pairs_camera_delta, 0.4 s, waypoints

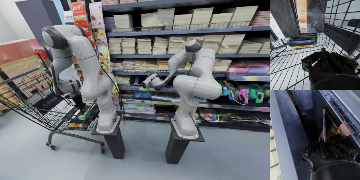R 308 -140 1200, 65 -28 71, -36 70 61, 9. L -502 210 938, 24 94 24, 91 -14 -38, 1. Camera 689, -6 -81 -58

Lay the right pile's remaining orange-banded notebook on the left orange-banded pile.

R: position x=-9 y=+4 z=+1 rotation rx=-0.3 ry=-1.3 rz=-1.0 grip=-8 | L: position x=+0 y=+0 z=+0 grip=+1
